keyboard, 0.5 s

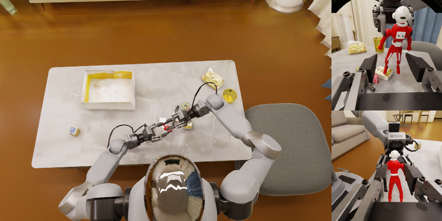R -5 1194 393, -89 25 -37, -38 0 92, 31. L 7 1240 403, 93 -1 38, 38 -2 -93, 56. Camera 1398, 0 93 38, 100 0 0

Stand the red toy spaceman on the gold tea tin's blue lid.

R> x7 L> x6
